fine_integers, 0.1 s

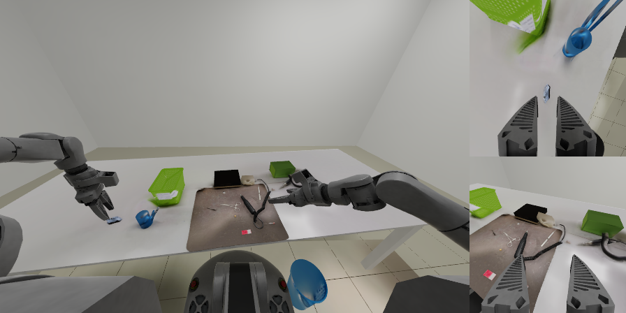R 344 -200 114, 61 36 -71, 51 -86 0, 118. L 280 616 73, -2 0 -100, -91 -40 1, 50. Base. Camera -122 25 609, 87 0 -50, 0 -100 0
34433,-20008,11379,-26376,-7156,-10904,11835,27970,61615,7253,26244,-17111,-210,5007,0,0,0

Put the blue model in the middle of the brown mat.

34439,-20013,11387,-26381,-7182,-10929,11828,28398,61681,6824,26175,-17273,-96,4921,-26,0,0
